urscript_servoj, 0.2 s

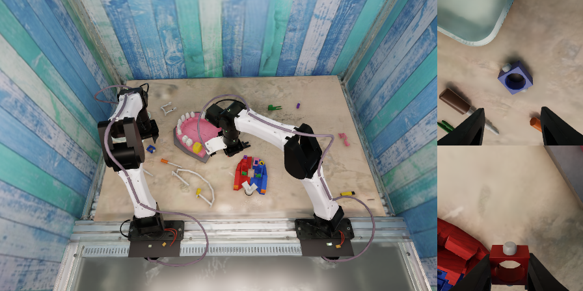R joints 49 129 113 -73 0 -62, 290 30 70, 0 2 -100, 93 36 1, 28. L joints 8 116 92 -74 -4 -15, 343 368 65, -16 6 -99, 39 -91 -11, 47. Camera -176 59 924, 50 1 -86, -1 -100 -2
servoj([0.8594, 2.2474, 1.9773, -1.2774, -0.0067, -1.0855]) # right
rq_move(177) # right
servoj([0.1387, 2.0287, 1.6047, -1.2904, -0.0683, -0.2639]) # left
rq_move(123) # left

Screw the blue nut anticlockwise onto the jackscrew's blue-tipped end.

servoj([0.9023, 2.3106, 2.0414, -1.2796, -0.0078, -1.1558]) # right
rq_move(206) # right
servoj([0.1571, 1.9703, 1.5584, -1.2250, -0.0320, -0.3961]) # left
rq_move(127) # left
